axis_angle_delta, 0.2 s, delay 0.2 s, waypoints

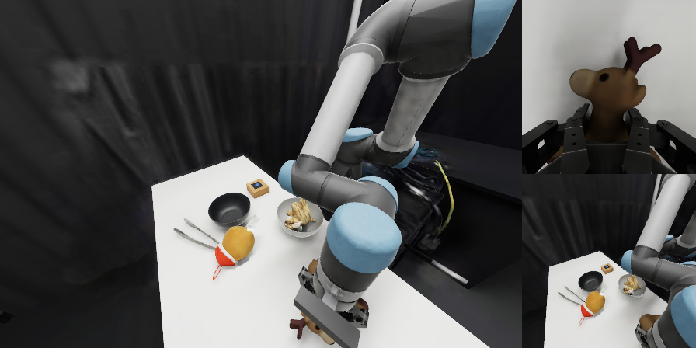R 532 313 61, 0 0 -100, 33 -94 0, 38. Camera 698 354 524, -40 -72 -56, -85 52 -6

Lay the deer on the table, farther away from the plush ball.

position: -3.7 1.3 -0.4; rotation: -0.24 0.14 -0.96 0.3; gripper: 0.0
